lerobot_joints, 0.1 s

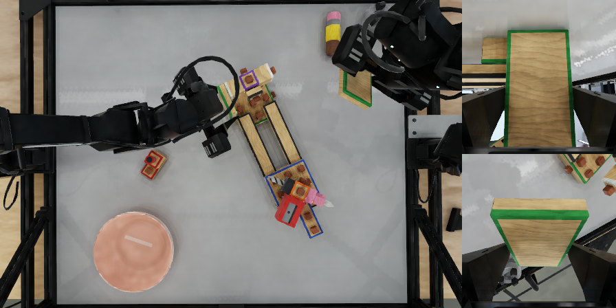R joints -30 70 60 -60 4 82, 145 -235 179, 24 24 -94, 36 88 32, 63. L joints 10 110 47 25 -13 -9, 110 4 66, 34 -74 -57, 91 41 1, 63. Camera -5 -6 716, 1 1 -100, -1 -100 -1
{"right_j1.pos": -30.3, "right_j2.pos": 69.8, "right_j3.pos": 60.2, "right_j4.pos": -60.3, "right_j5.pos": 4.4, "right_j6.pos": 82.3, "right_grip.pos": 79, "left_j1.pos": 9.7, "left_j2.pos": 109.8, "left_j3.pos": 47.4, "left_j4.pos": 25.3, "left_j5.pos": -12.9, "left_j6.pos": -8.7, "left_grip.pos": 79}

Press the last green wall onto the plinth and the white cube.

{"right_j1.pos": -31.3, "right_j2.pos": 71.5, "right_j3.pos": 59.9, "right_j4.pos": -58.0, "right_j5.pos": 1.6, "right_j6.pos": 83.7, "right_grip.pos": 29, "left_j1.pos": 9.7, "left_j2.pos": 109.8, "left_j3.pos": 47.4, "left_j4.pos": 25.3, "left_j5.pos": -12.9, "left_j6.pos": -8.7, "left_grip.pos": 28}
